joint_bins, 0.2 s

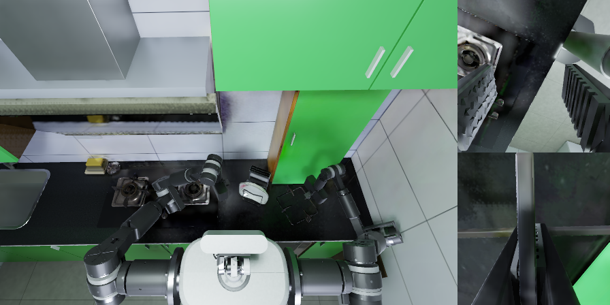R joints -68 50 74 -100 45 109 -95, 467 -457 109, 0 -1 -100, 91 42 0, 5. L joints -144 -106 153 -109 -60 132 -39, 366 67 403, 0 1 -100, -91 -42 0, 45. Camera -94 2 1419, 56 1 -83, 0 -100 -2

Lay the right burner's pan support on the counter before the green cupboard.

127 128 127 130 127 124 127 0 128 128 128 128 128 128 128 143
